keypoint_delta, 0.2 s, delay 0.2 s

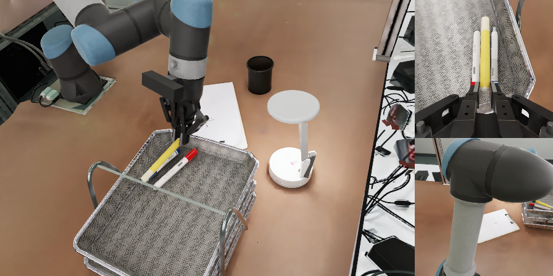R -116 531 486, -22 94 -25, -75 0 66, 14. Camera 729, -8 74 66, 99 10 0

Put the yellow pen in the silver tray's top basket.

R502526502486500507507500489
